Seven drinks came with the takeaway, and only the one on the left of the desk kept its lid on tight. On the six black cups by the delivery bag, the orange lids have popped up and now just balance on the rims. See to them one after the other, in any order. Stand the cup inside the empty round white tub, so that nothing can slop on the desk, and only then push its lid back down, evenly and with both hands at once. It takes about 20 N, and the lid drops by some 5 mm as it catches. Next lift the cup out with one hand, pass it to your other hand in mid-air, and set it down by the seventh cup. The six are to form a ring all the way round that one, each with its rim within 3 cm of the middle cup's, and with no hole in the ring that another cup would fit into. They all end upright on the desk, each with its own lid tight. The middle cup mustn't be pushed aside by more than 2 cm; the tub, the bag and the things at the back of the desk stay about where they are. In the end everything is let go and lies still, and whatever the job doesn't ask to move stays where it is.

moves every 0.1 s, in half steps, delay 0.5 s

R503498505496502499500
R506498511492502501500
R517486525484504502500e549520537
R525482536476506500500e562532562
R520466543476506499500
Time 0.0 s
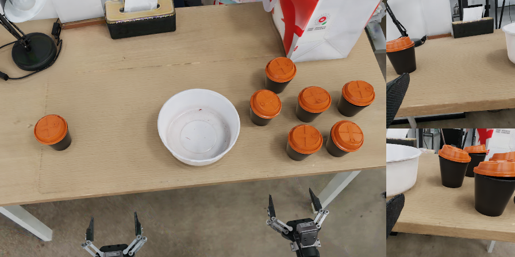C563 R561726323487503599599491514098e587720160 L450721309490501599599505510098e471719143

R526464546474508500500
R529460551474510500500e662514665
R533458553476510500500e771444717
R529478549467506493500e782390743
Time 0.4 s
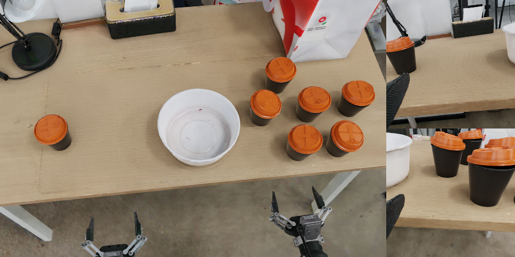C563 R565728326490516598599494511098e591723165 L450721309490501599599505510098e471719143

R536484546463506491500e717380732
R543486541465508489500e654388694
R545482537471508488500e603404654
R538474534481506491500e559428610
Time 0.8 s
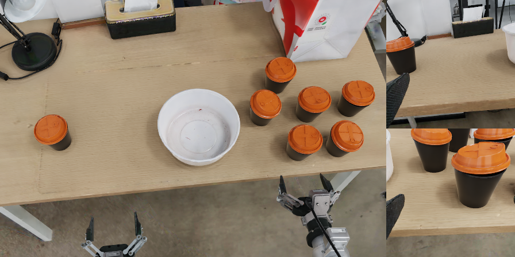C563 R569724334495534594600500505098e603729186 L450721309490501599599505510098e471719143

R524472530493504495500
R511486520494504499500
R508492515492504501500e520462541
R506492513e532448533
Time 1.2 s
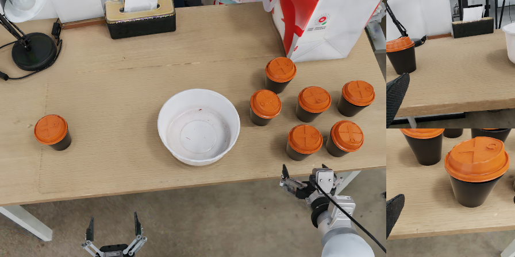C563 R572723339497552585600501502098e634717216 L450721309490501599599505510098e471719143

R514488514496502497500
R508494511492502499500
R508492511e519460525
R501494508e520460513
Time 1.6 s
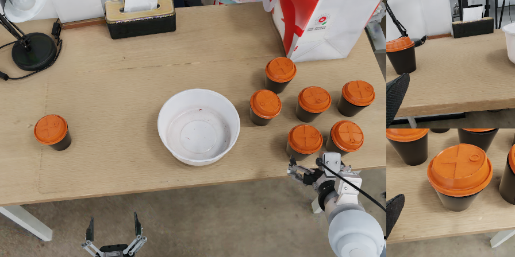C563 R576721344501561579600500499098e641708231 L450721309490501599599505510098e471719143

R506498503
hold
hold
hold
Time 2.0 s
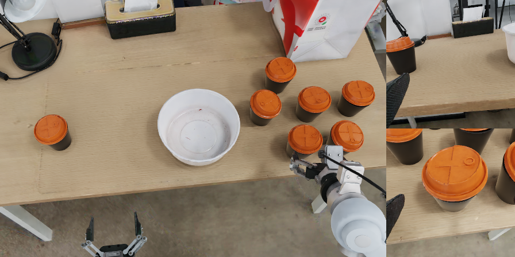C563 R578719346502564577600500497098e644702236 L450721309490501599599505510098e471719143

R499512504500504500495
R499522508500506500495
R492544511500510502494e491504519
R492558515500516502494e486508526
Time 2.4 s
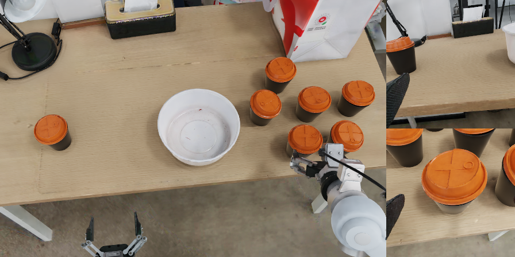C563 R578719346503564577600499497098e646698238 L450721309490501599599505510098e471719143

R493564517498516500494
R489564519498516500494
R493560523498512502500e476520525
R496554530498506502500e489504523
R509536538
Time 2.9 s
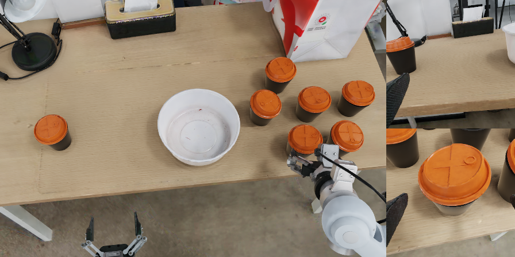C563 R578725348508563577600500490092e644700240 L450721309490501599599505510098e471719143

R507532535
R504524527
R503520519
R499510508500500500495e505488509
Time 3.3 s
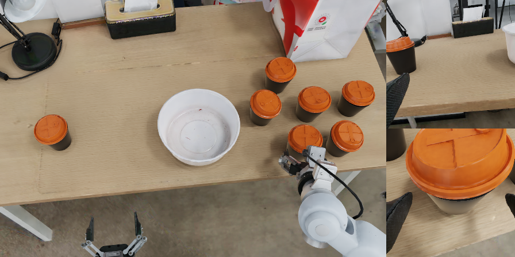C563 R577737353515564576598500481086e639705244 L450721309490501599599505510098e471719143

R498504502500500500495e509482509
R500498500500500500494
R500498498500500500494
R500498498500500500494
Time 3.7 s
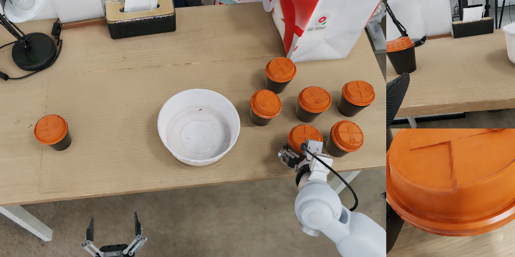C563 R578743360516563576598499480086e637705247 L450721309490501599599505510098e471719143

R499500496500500500494
R500494498500500500494
R500488498500500500494e507486505
R500470498500500500494e508480511
